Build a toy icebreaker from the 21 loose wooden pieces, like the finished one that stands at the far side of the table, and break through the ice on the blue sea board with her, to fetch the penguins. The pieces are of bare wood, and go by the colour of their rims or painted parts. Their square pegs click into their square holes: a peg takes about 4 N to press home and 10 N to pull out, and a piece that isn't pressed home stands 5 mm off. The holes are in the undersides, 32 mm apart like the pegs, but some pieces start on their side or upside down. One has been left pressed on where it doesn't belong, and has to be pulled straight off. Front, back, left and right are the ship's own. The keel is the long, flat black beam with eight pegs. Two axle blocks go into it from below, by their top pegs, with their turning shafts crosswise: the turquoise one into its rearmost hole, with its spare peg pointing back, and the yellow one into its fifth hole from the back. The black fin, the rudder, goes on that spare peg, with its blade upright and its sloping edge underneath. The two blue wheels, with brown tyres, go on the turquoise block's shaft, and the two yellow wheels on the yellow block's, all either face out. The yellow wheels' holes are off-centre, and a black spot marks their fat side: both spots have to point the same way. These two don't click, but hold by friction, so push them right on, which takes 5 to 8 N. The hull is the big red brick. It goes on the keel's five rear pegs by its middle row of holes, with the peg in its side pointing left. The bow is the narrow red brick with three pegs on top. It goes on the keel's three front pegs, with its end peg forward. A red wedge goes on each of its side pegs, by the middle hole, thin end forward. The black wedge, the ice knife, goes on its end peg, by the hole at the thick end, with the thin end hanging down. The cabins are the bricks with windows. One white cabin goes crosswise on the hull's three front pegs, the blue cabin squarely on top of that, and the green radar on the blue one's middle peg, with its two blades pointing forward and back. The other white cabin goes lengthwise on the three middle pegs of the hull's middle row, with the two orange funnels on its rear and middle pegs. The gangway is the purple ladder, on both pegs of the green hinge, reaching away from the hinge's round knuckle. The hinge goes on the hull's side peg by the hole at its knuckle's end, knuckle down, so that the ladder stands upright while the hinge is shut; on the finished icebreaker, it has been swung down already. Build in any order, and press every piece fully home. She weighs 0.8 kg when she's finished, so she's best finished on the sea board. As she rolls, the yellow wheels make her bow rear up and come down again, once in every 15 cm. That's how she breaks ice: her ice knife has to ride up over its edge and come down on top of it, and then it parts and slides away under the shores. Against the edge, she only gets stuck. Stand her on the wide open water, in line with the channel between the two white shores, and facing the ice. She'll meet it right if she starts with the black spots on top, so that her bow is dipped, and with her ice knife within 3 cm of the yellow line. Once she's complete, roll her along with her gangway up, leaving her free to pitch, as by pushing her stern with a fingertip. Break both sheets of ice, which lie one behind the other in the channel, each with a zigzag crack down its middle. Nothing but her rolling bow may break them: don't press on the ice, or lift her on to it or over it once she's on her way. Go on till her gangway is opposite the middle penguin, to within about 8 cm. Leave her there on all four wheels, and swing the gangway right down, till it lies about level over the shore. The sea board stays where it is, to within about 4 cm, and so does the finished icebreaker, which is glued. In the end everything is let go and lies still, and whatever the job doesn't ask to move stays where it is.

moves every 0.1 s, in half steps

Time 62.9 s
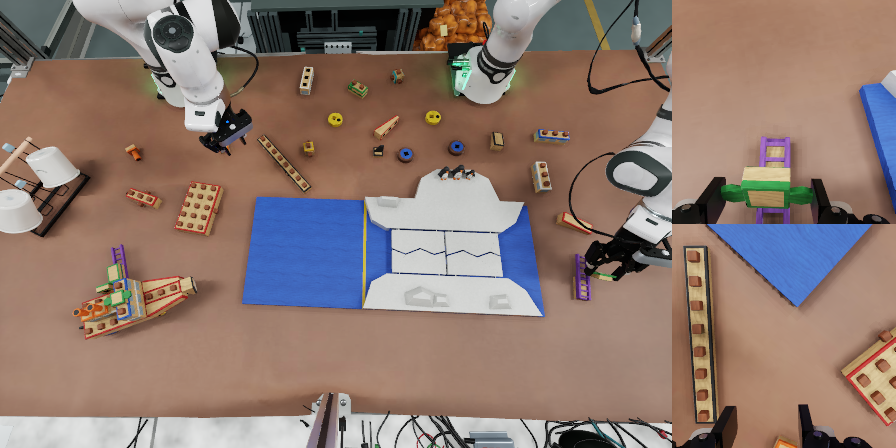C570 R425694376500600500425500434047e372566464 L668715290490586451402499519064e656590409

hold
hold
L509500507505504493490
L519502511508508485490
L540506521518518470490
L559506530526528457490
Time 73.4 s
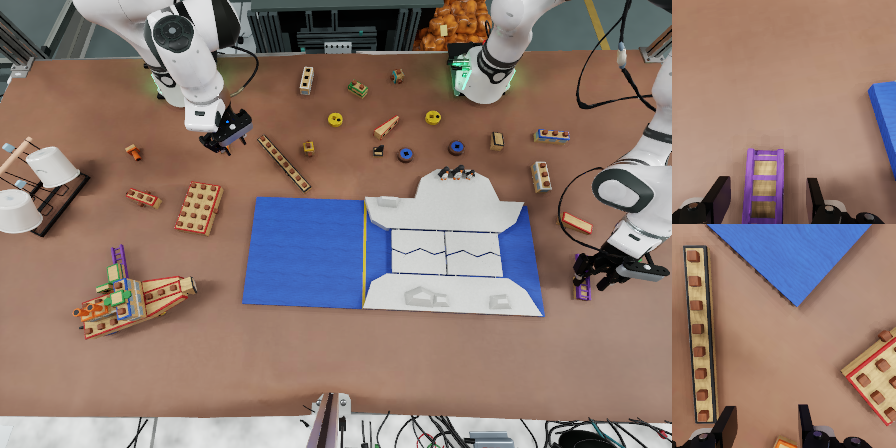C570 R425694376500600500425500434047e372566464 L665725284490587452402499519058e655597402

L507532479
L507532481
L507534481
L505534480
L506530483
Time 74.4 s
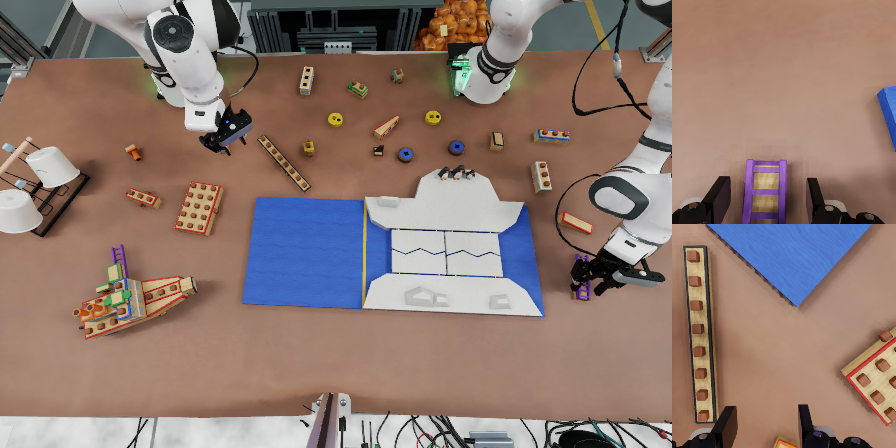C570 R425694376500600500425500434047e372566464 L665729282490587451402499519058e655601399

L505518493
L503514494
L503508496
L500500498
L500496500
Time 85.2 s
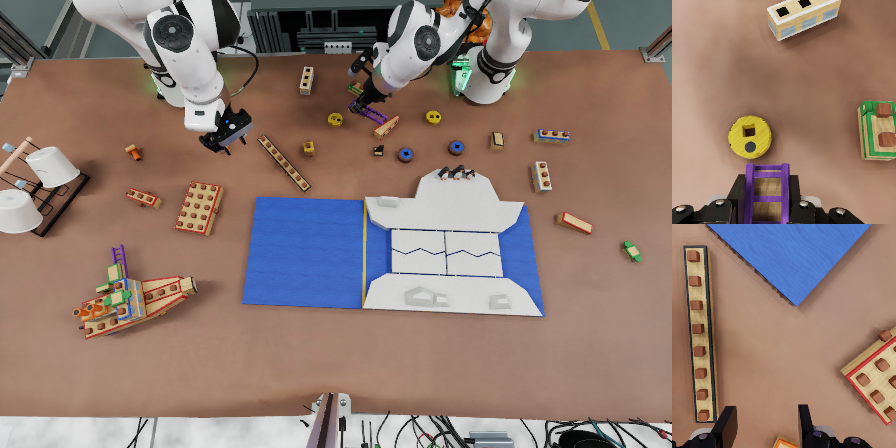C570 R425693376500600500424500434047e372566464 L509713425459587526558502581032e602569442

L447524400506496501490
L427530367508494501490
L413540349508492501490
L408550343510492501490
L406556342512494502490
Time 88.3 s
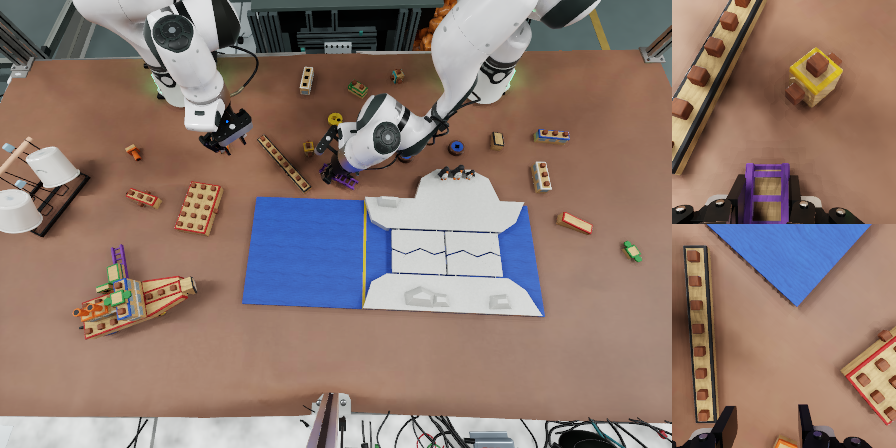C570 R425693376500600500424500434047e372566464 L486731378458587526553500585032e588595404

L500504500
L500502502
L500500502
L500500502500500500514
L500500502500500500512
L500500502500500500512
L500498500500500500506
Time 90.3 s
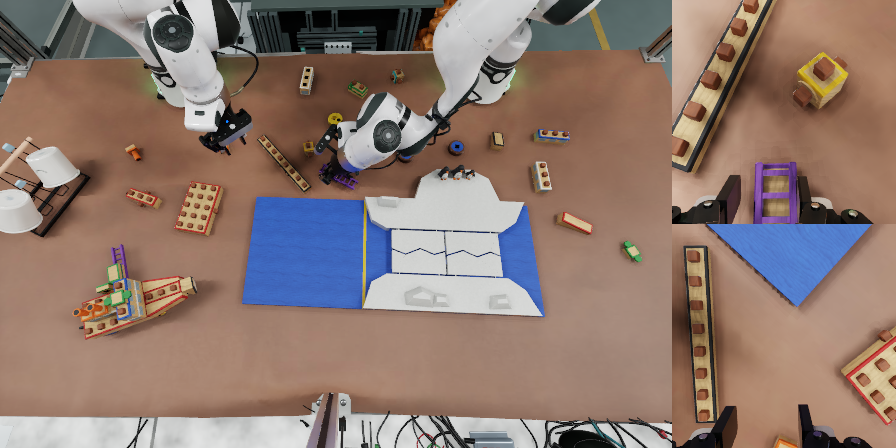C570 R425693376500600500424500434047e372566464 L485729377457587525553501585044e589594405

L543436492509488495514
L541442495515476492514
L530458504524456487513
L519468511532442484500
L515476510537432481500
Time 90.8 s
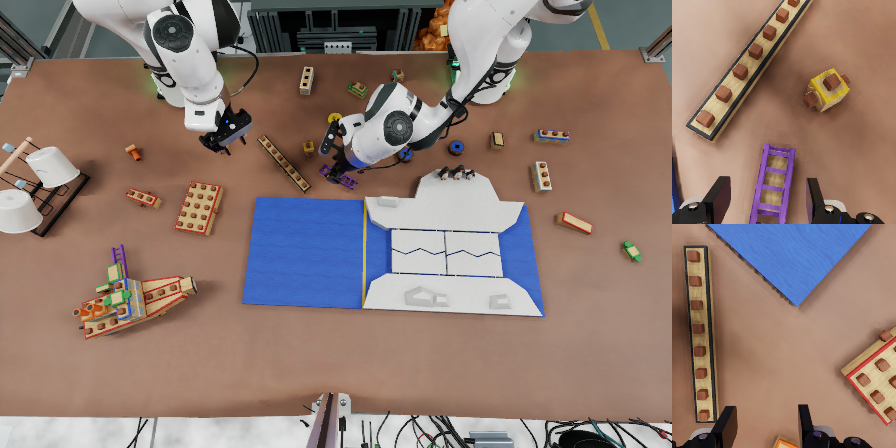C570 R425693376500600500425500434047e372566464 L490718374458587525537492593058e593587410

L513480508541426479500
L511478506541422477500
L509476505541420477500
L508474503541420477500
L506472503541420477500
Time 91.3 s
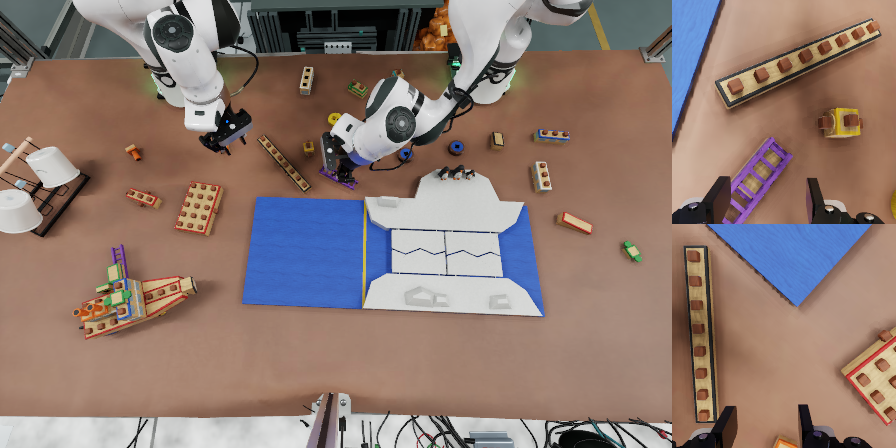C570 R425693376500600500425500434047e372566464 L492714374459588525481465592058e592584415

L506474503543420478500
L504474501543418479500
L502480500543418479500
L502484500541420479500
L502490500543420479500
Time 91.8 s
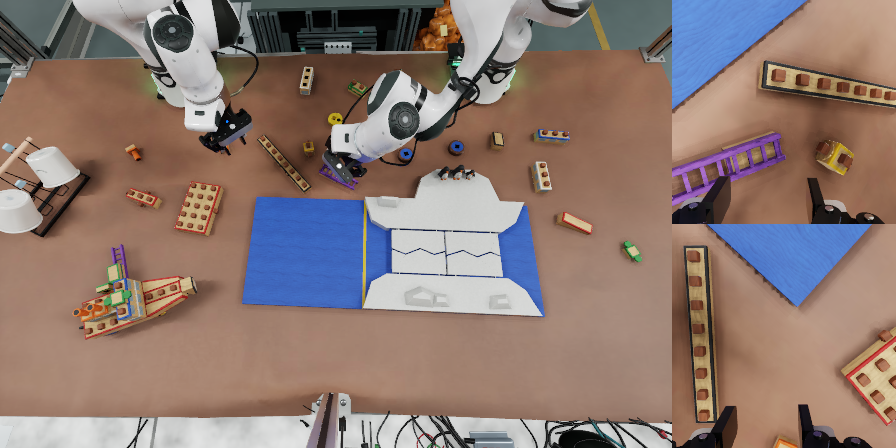C570 R425693376500600500425500434047e372566464 L493711374459588525437453562058e592581418

L500492502543420479500
L500496500543420479500
L498500500543420479500
L498502500543420479500
L496506497543420479500
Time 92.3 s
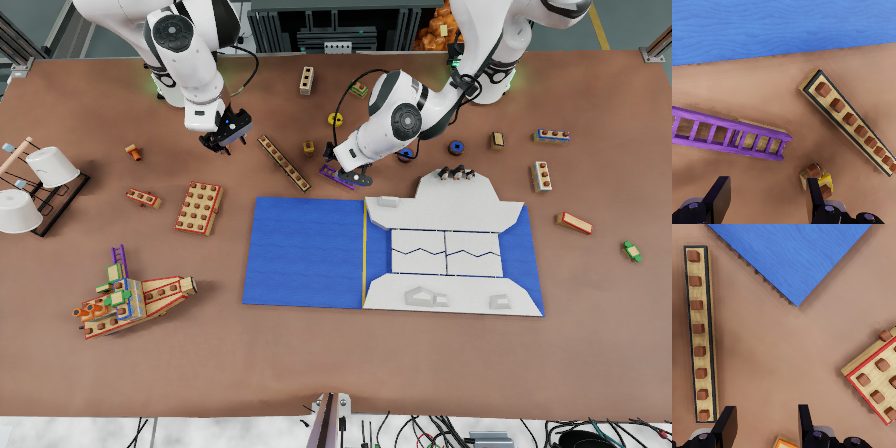C570 R425693376500600500425500434047e372566464 L494710374459588525411456509058e591581420

L496508497543420479500
L496508497543420479500
L494510497543420479500
L494512497543420479500
L493514495541422481500
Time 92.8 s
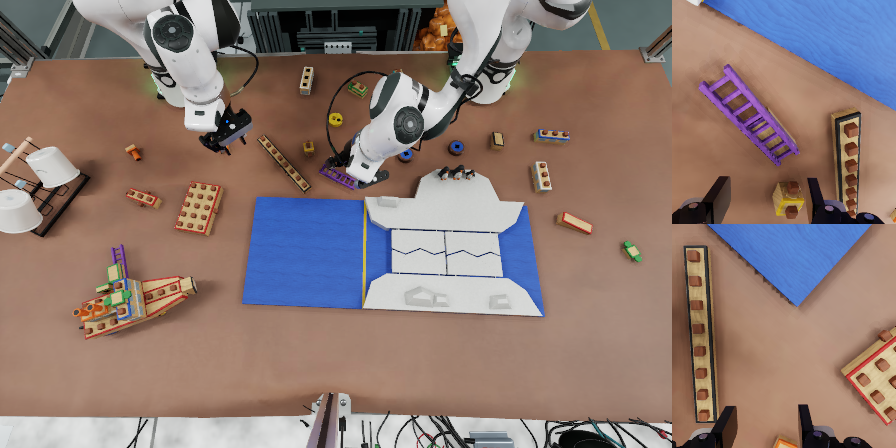C570 R425693376500600500425500434047e372566464 L495712373460588526418477448057e589581421

L493514495539424481500
L492516497534434484500
L494516497530444488500
L494516497523458491500
L496518497519470494500
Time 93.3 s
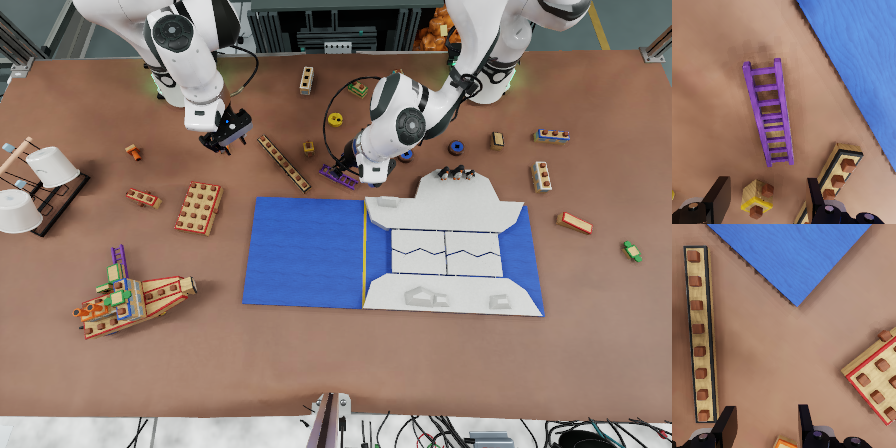C570 R425693376500600500425500434047e372566464 L495712373459588525442496419057e589581422

L496518499512482498500
L494516499510490499500
L494516501508494501500
L494516501506496501500
L494516499
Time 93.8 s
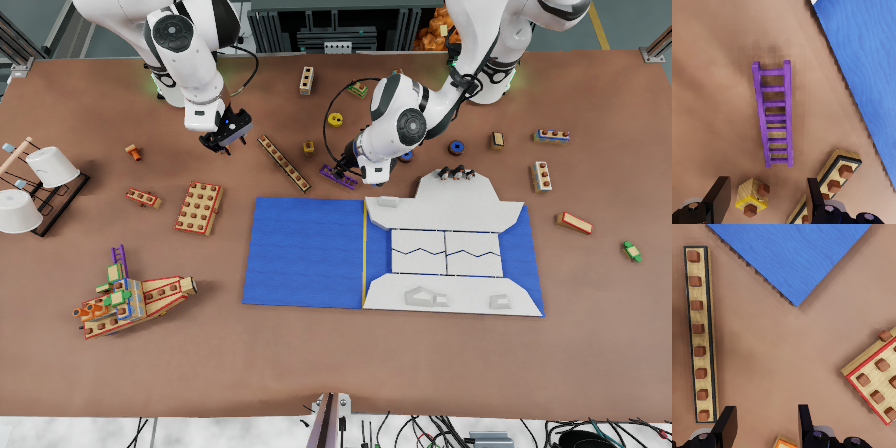C570 R425693376500600500425500434047e372566464 L496712373459588525446499416057e588581422

L494516499
L494516499
L494514497
L493508495
L493502495
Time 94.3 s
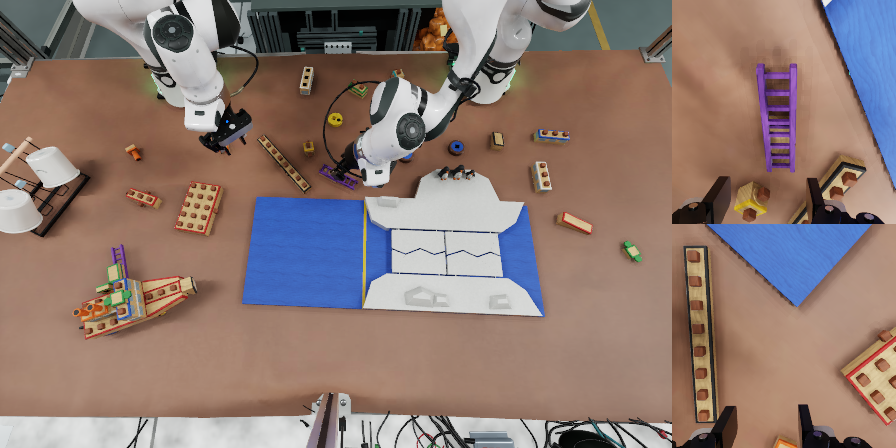C570 R425693376500600500425500434047e372566464 L495714373459587527448502414057e587582421

L495498495
L496498497
hold
hold
hold
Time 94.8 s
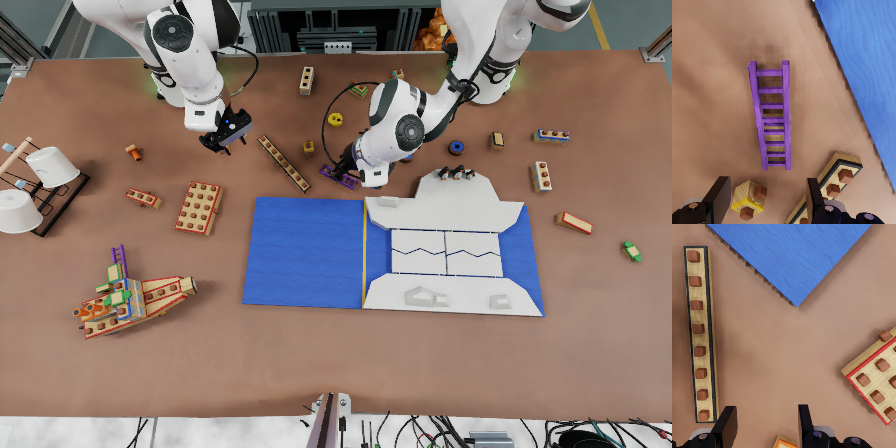C570 R425693376500600500425500434047e372566464 L495714373458587527447501415057e587582421

hold
L496514503
L489528507500496500500
L478546511
L472556512498494502500
L469554508496494501500
L471548506496496501500
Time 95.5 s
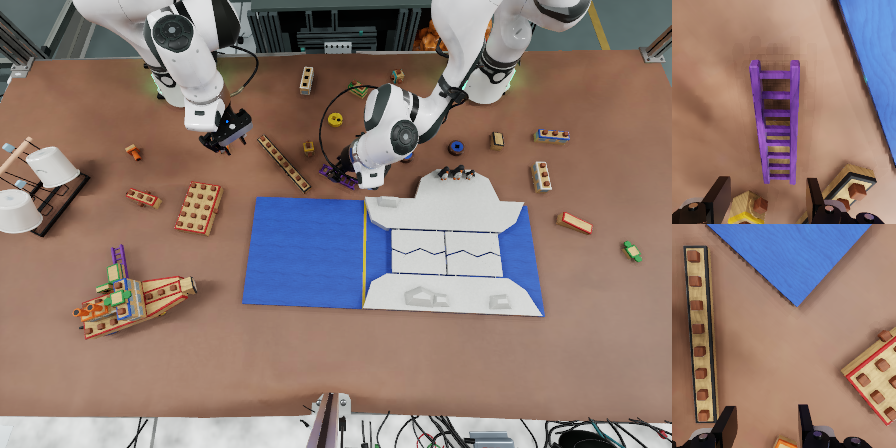C570 R425693376500600500425500434047e372566464 L492721376457586527449502414057e583586419

L473538503
L476530499
L478524497
L482516498
L484514500
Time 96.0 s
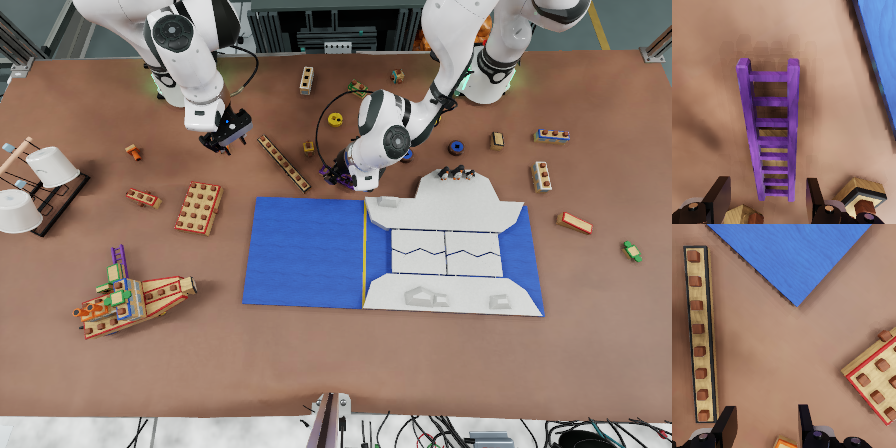C570 R425693376500600500425500434047e372566464 L490726377457586527449502414057e580589417

L484514500
L484516500
L484518500
L484514498
L486508498
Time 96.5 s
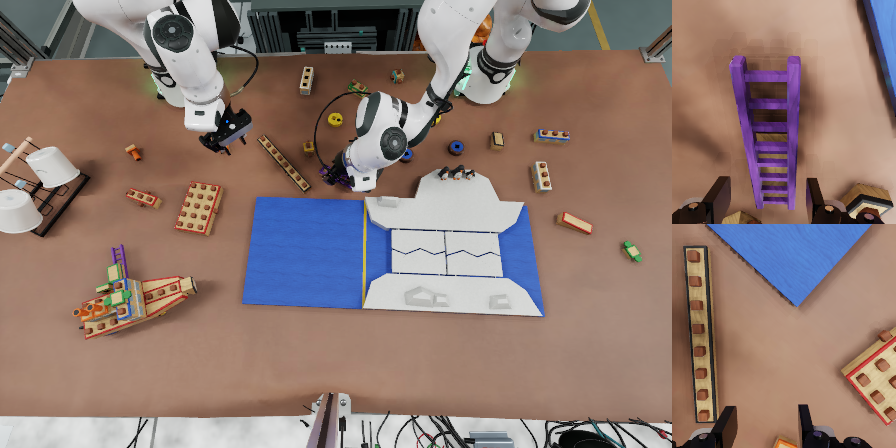C570 R425693376500600500425500434047e372566464 L488729377458586527449502414057e579591416

L488504496
L490500497
L492500497
L492500497
L494502499
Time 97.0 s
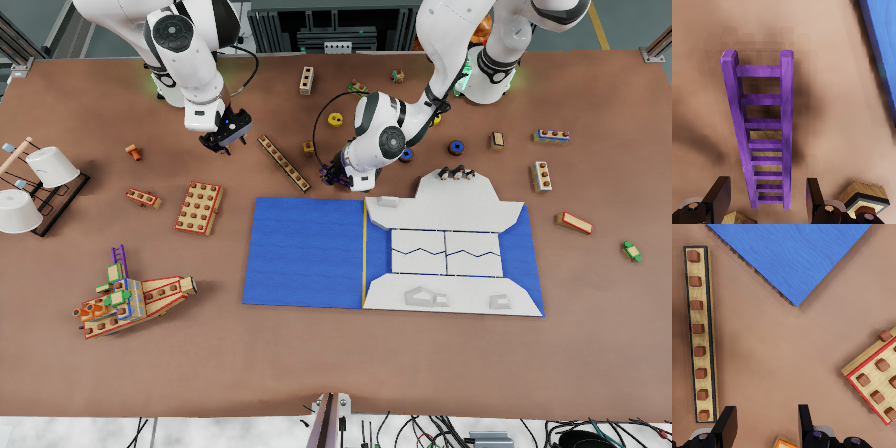C570 R425693376500600500425500434047e372566464 L487729377457586526449500414057e579591416

hold
hold
L504500499
L504498499
L504498499
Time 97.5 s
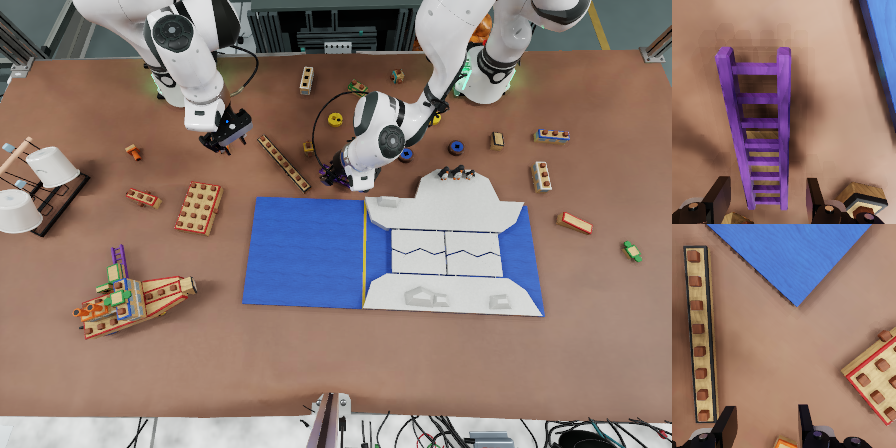C570 R425693376500600500425500434047e372566464 L487730377456586525450500414057e579592416

L504498501
L502498502
L501498504
L501498504
L504498503
L504498503
L504498503
L504498503500500498460
L504500503500500498460
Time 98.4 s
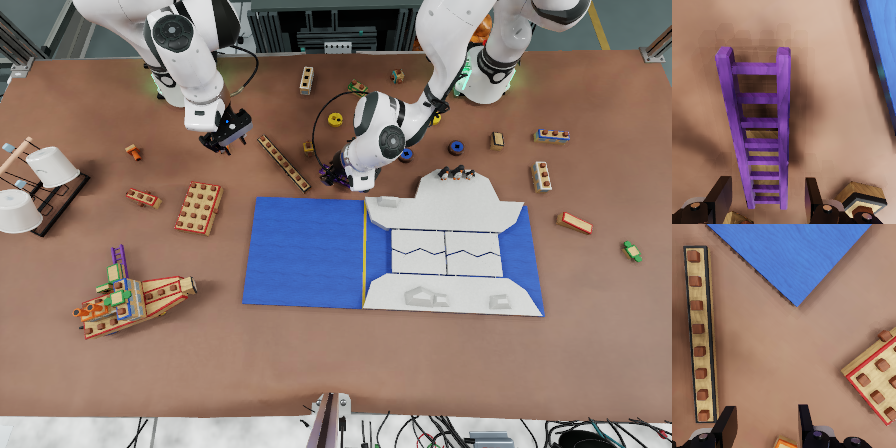C570 R425693376500600500425500434047e372566464 L487730377456586525450500413056e579592416

L504500503500500498460
L504498503500500498461
L504498503500500498468
L504498503500500498468
L504500503500500498468
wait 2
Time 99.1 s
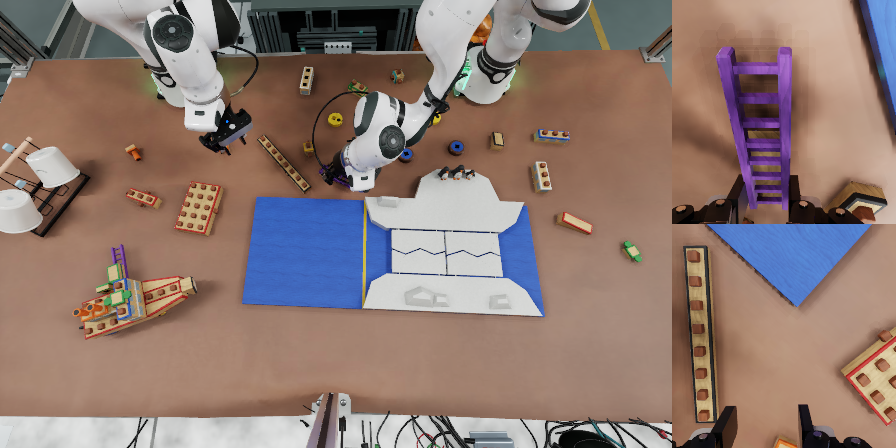C570 R425693376500600500425500434047e372566464 L487730377456586525450500413031e579591416

hold
hold
hold
hold
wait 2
L502482500
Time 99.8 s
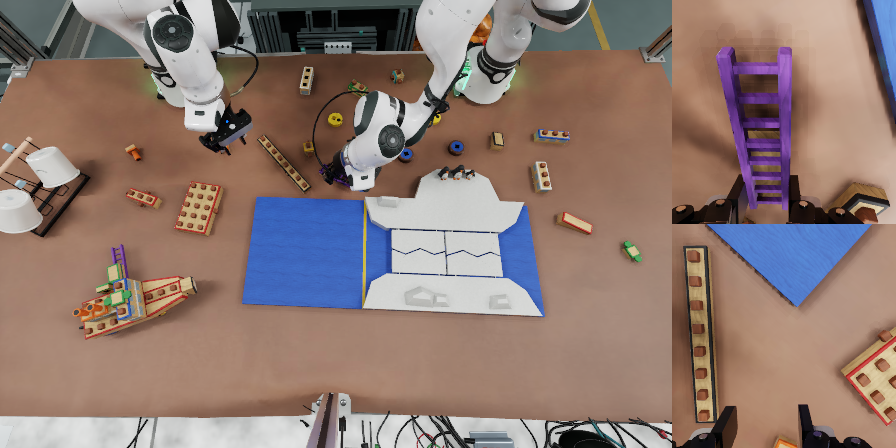C570 R425693376500600500425500434047e372566464 L487730377457587525450500413031e579591416

L502466500
L509446523
L514432546
L530438595500502502490
L543448635500504502490
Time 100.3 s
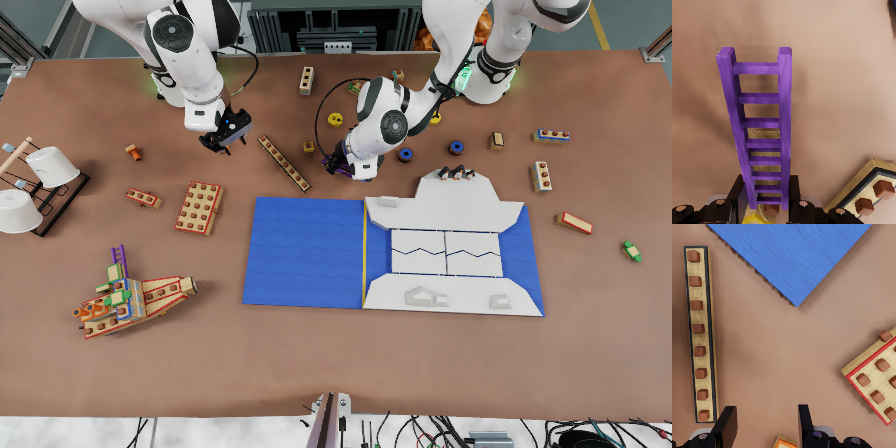C570 R425693376500600500425500434047e372566464 L490723385459587527449502414031e582585422

L553460666499504504490
L557470677497506504490
L562474674495506505490
L561474665493506505490
L552474638493506505490
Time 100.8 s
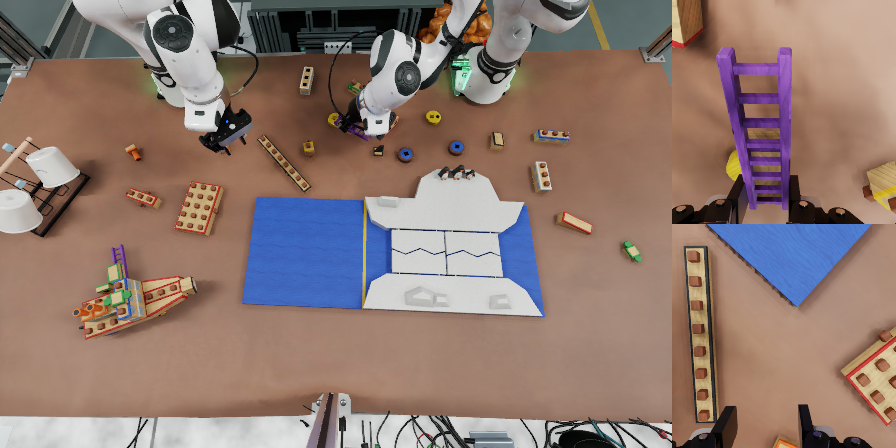C570 R425693376500600500425500434047e372566464 L500719419460586531445505416031e590574436

L543474617491504505490
L523476586493504505490
L508478564493502507490
L491480551493502507490
L482482546493502507490
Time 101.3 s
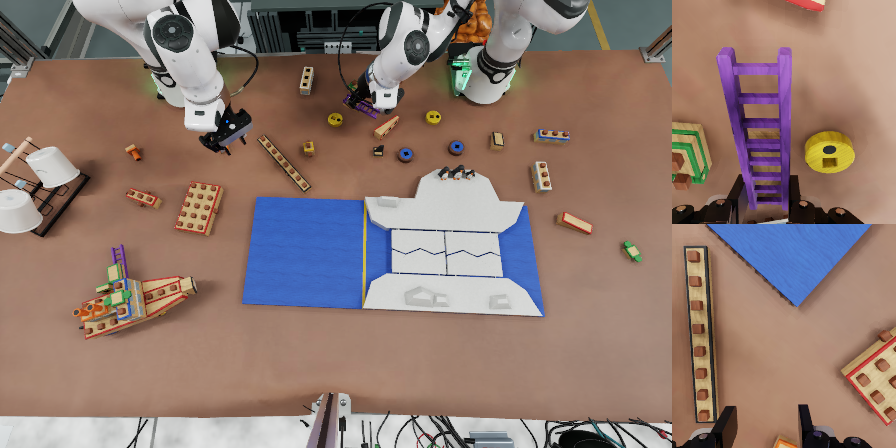C570 R425693376500600500425500434047e372566464 L506717436461587531443504418031e595570446

L490482563495504507490
L504482579495502507490
L524480606495504507490
L544476627493504505490
L548474623493506505490
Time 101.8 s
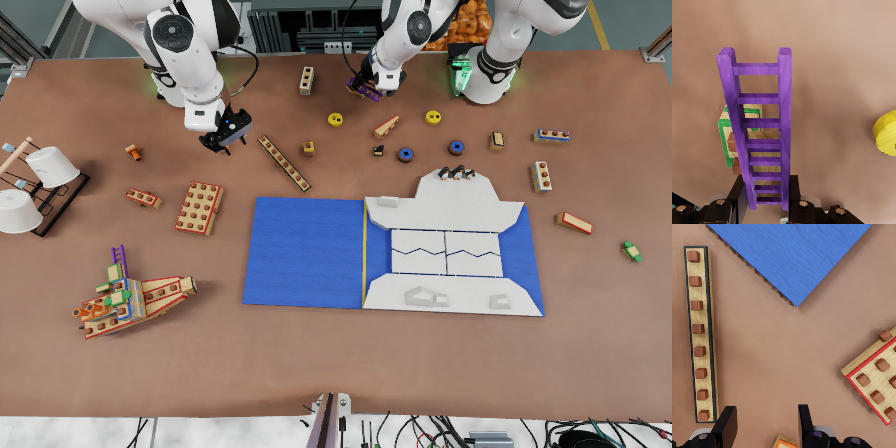C570 R425693376500600500425500434047e372566464 L510717455462586533441505419031e598568453

L548472609491506507490
L536472575493504507490
L524476550493502507490
L507480521493500507490
L495484507495498507490
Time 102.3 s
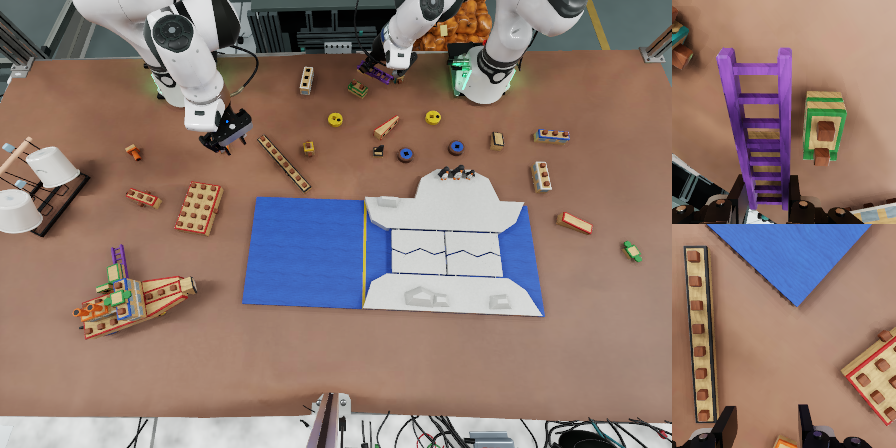C570 R425693376500600500425500434047e372566464 L518715468463587532439503421031e606566462

L488486502497498508490
L484486502497500508490
L484486502497500508490
L484486502497500508490
L484488502497500506490
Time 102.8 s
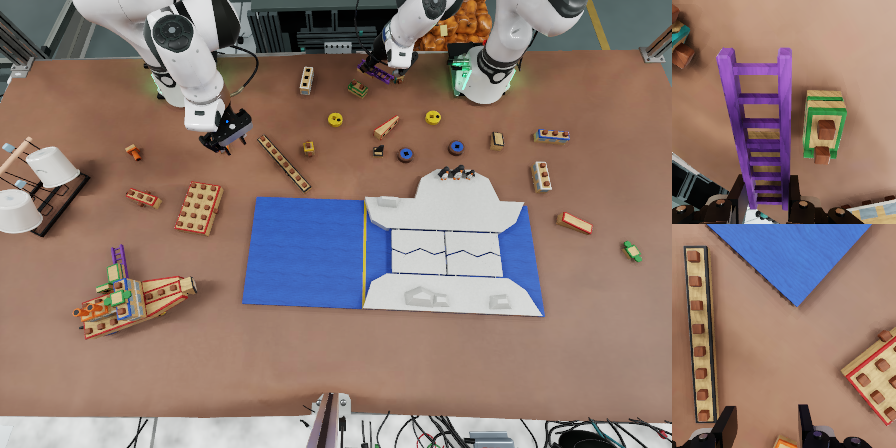C570 R425693376500600500425500434047e372566464 L518714469461587532440502420031e606566463

L486490502
L486492500
L490496499
L492500497
L496502497
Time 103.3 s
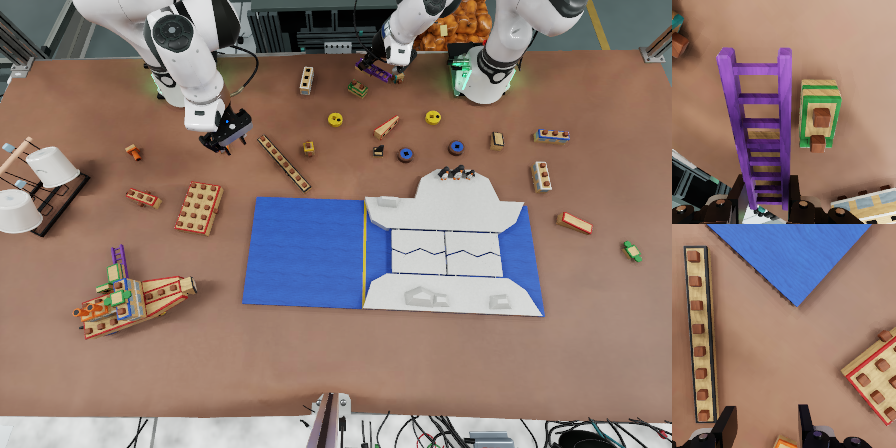C570 R425693376500600500425500434047e372566464 L517713469460586531440500420031e607566463

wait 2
L500504502
L500504502
L500504502
L500504502
L500504502
L500504502
L500504502
L491506489
L483510478
L471518460500502498490
L463526447
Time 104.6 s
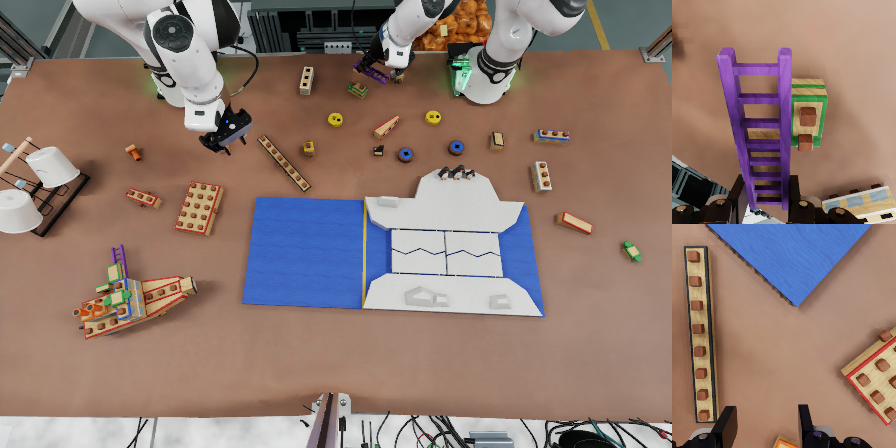C570 R425693376500600500425500434047e372566464 L515713467459586530440500420031e606566462

L468534453
L476542465
L488536480
L495526489
L497514494
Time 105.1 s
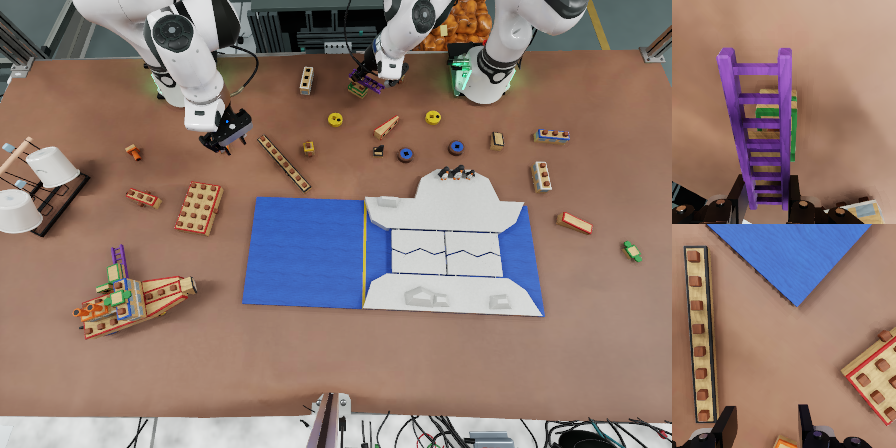C570 R425693376500600500425500434047e372566464 L511718462460586532439501421031e598568455

L499506492
L499504492
L501504492
L501504496
hold
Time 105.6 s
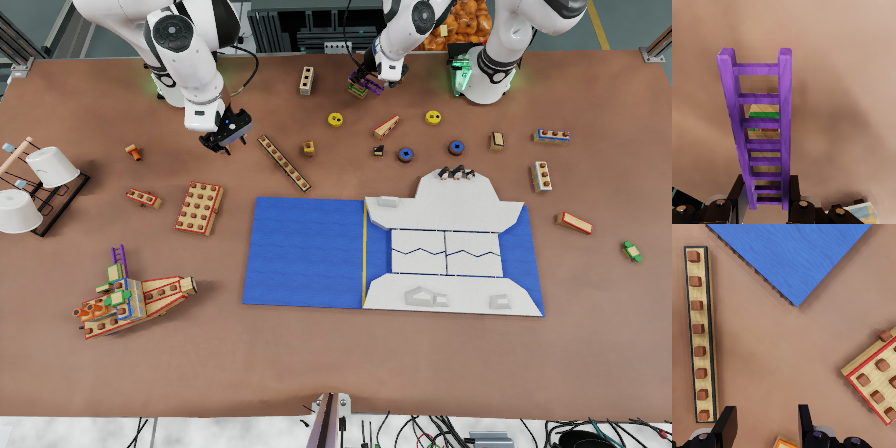C570 R425693376500600500425500434047e372566464 L511718460460586531440500420031e597568454

L499502504
L499502504
hold
hold
hold
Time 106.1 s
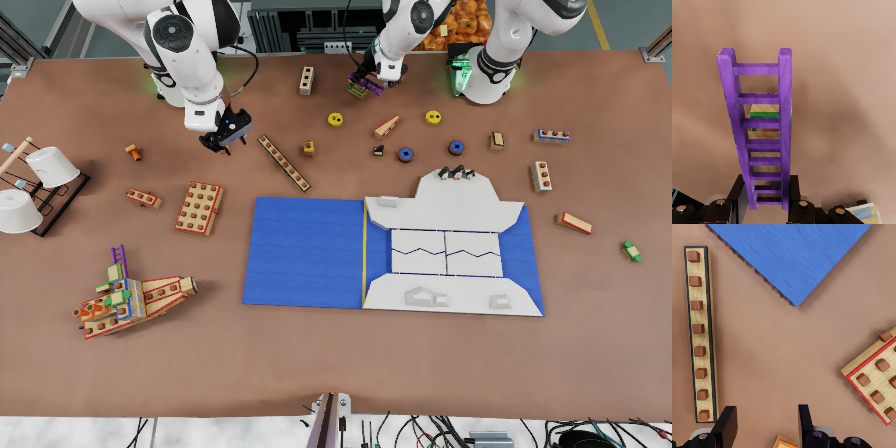C570 R425693376500600500425500434047e372566464 L511718461460586531439500421031e597568454

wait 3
L500502500
L500506500
L500510500
L500512498
L498516500
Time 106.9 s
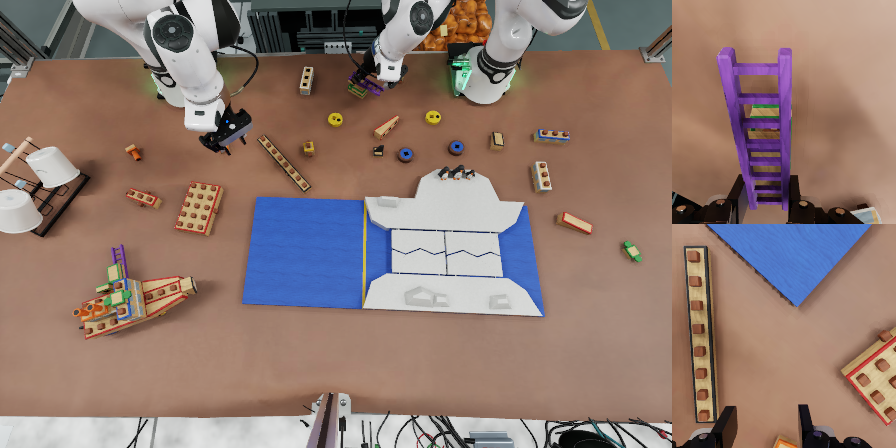C570 R425693376500600500425500434047e372566464 L511719460461587531439501421031e596569453

L498520500
L498516500
L498516500
L498518500
L502518500
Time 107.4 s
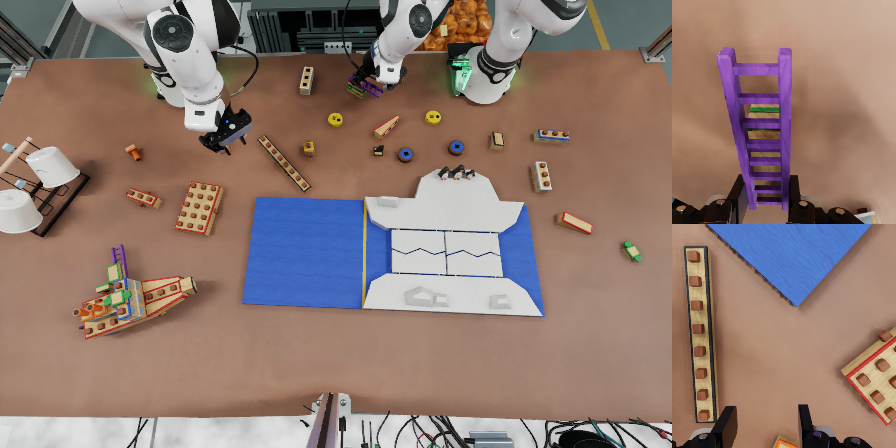C570 R425693376500600500425500434047e372566464 L511721460461587531439501421031e594570452

L502518500
L502516500
L502516500
L502516500
L502516500
L502514500
L502514500
L502514500
L502514500
L502514500
L502514500
L502514500
L502520500
L502526500
L502532500
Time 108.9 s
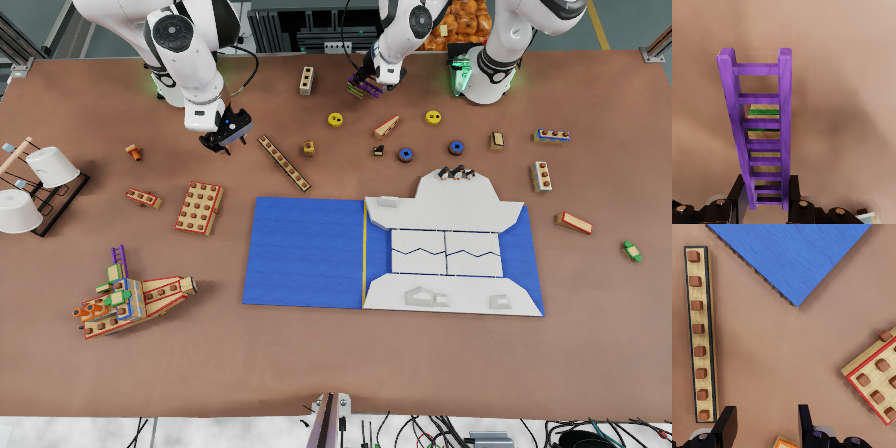C570 R425693376500600500425500434047e372566464 L510722460460586531439500421031e593570452

L502536500
L502532500
L500500500
hold
hold
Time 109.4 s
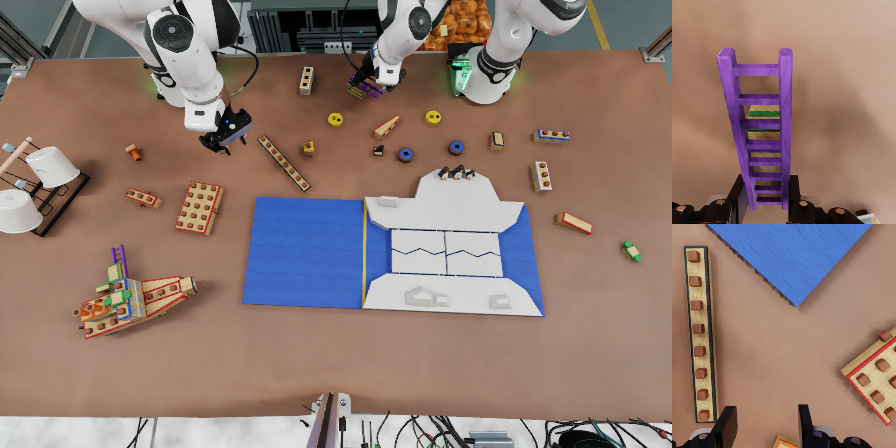C570 R425693376500600500425500434047e372566464 L510722460460586531439500421031e592570451

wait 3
L500502500
L500504500
L500504500
L500504500
L500504500
L500504500
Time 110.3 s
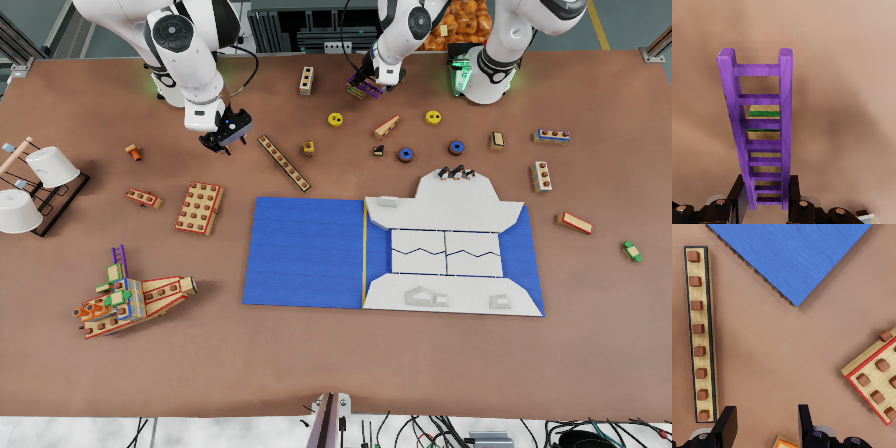C570 R425693376500600500425500434047e372566464 L510722460460586531439500421031e592570451

L500504500
L500504500
L500504500
L500504500
L500504500
L500504500
L500504500
L500504500
L500504500
L500504500
L500504500
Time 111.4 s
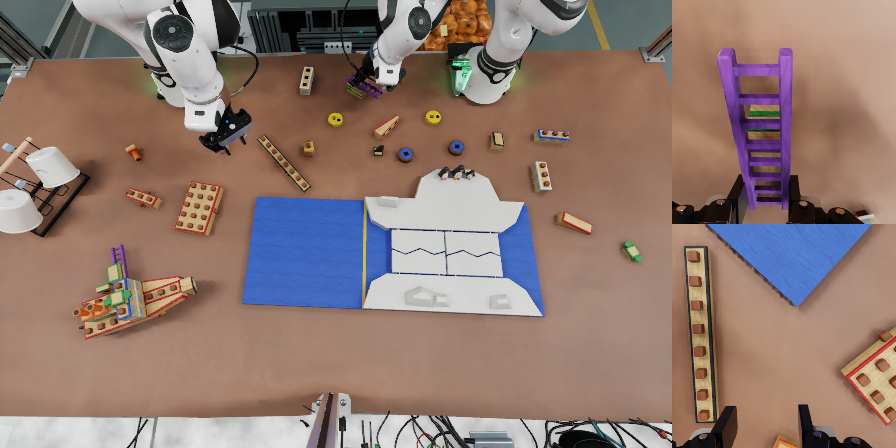C570 R425693376500600500425500434047e372566464 L510722460460586531439501421031e592570451

R489504490500494500540 L500486500
R478508481500488500540 L500468500
R451520455500472500540 L500454500
R426532434500460500527 L502440500
R399548408500448500516 L504442501
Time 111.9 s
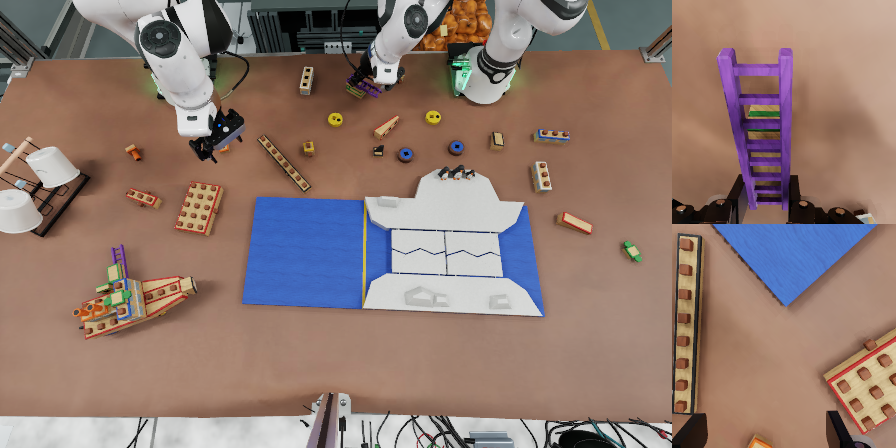C570 R418694371500600499434499425086e371565462 L509720459462587531440502420031e593570451

R383562392502438500500 L508448503
R382570387504434501500 L515458506
R386574388504434501500 L521468507
R407566399504442501500 L523472507
R424556407504450501500 L521472507
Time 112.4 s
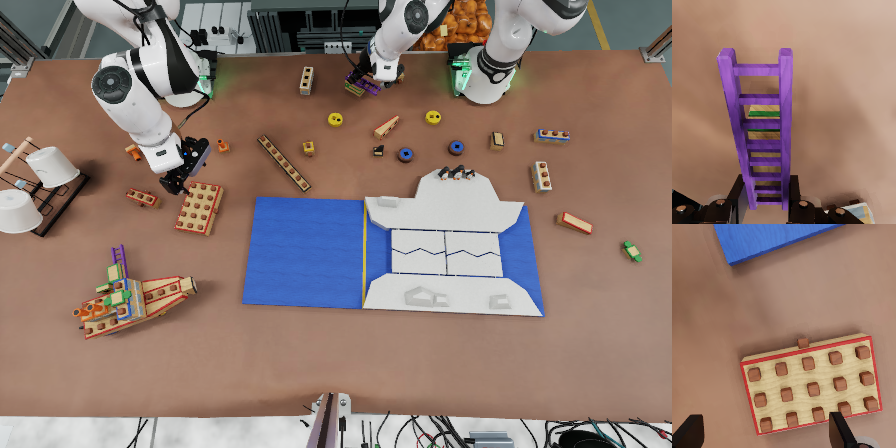C570 R395704354500600499468499405089e368566447 L509718460462587531440502420031e596569453

R449542427504462501500 L516470502
R465532441504470501500 L506468497497500506490
R483524459502482500500 L495468491497500508490
R494518471502488500500 L489472492497500508490
R499514480500494500500 L487482494
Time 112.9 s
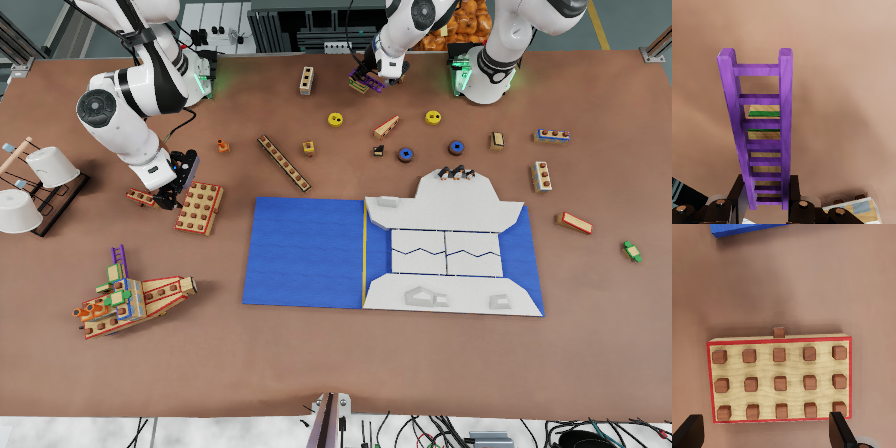C570 R390707347501600500481500402089e366567439 L511715460461587531439501421031e600567457

R498512482 L488492496
R498512484 L492500499
R498512484 L496504501
R498512486 L496506501
R498510488 L496506501
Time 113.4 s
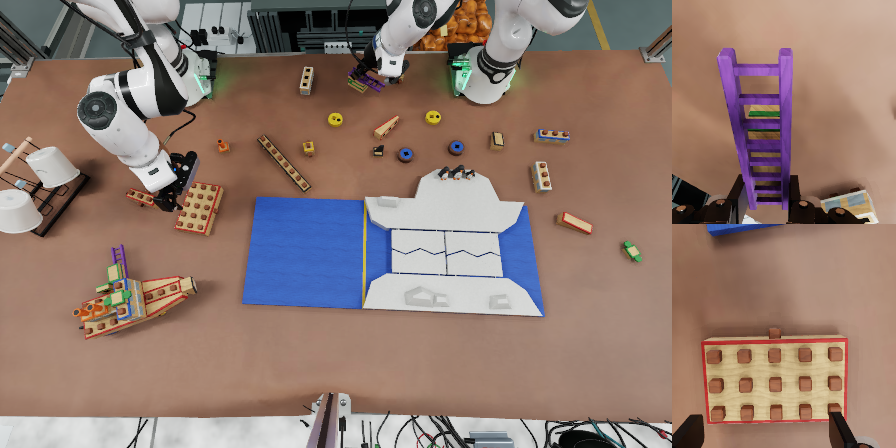C570 R390708346500600500483500402089e366567437 L511714460460586531439500420031e602567458

R499508492 L496506501
R501504496 L496506501
L496506501
R502496502 L496506501
R501494504 L496506501
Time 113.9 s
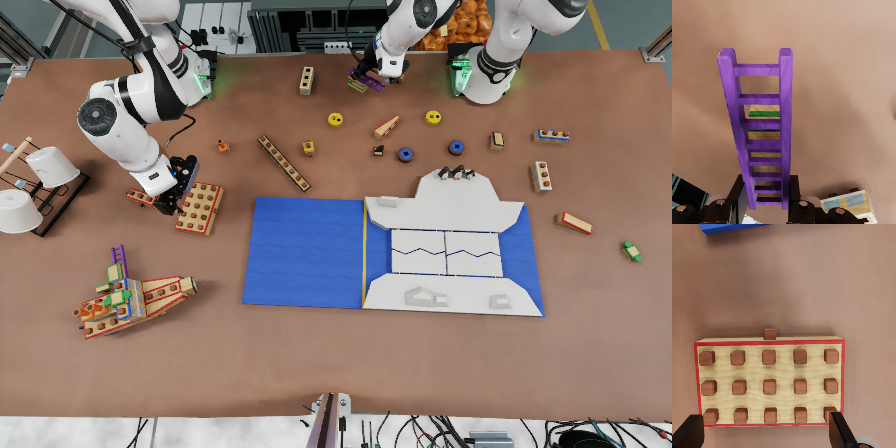C570 R390709345501600500483501401089e366568435 L511714460460586531440500420031e602567457

R501496504 L496506501
R499496504 L496504501
R497496504 L494502501
R497496504 L494502499
R497496504 L496500497
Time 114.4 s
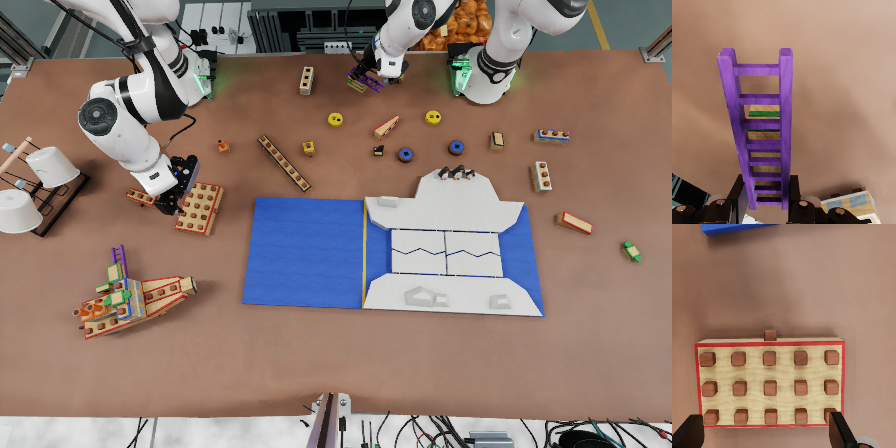C570 R390709345501600500483501401089e366568435 L510714460460586532439501421031e601567457

R497496504
R499496504 L499500496
R499496504 L501500496
R499498506 L501500496
R499498506 L501500496
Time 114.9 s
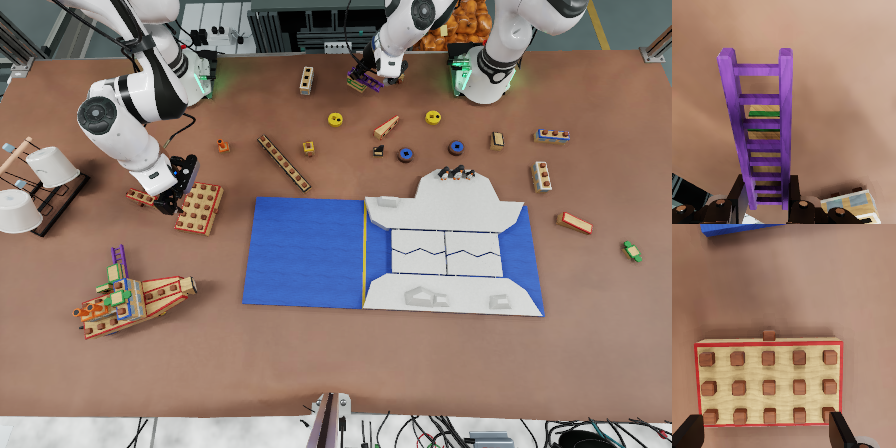C570 R390708344501600500483500401089e366568435 L510714461460586532439501421031e601567457

R497500506 L501500496
R499500504 L501500496
hold
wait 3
R500518502
R500534502
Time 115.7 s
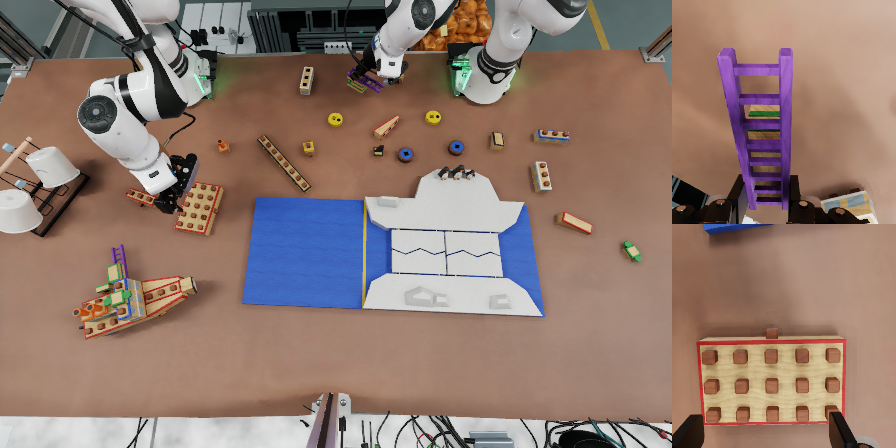C570 R389709345500600500483500401089e366568435 L510714460460586531439500420031e601567457

R500556500
R503570496
R503574494
R503572490
R502562488
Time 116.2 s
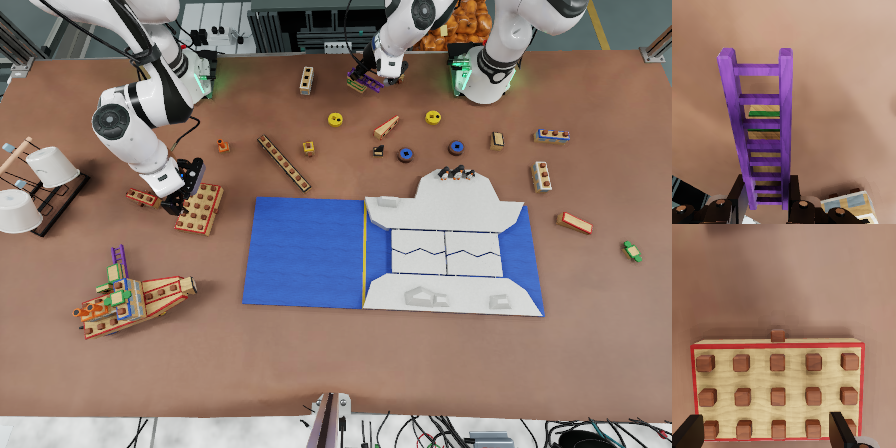C570 R390717347500600500484500401089e366570430 L510714460460586531439500420031e601567457

R500554486
R500546486
R500536486
R500532486
R500532486
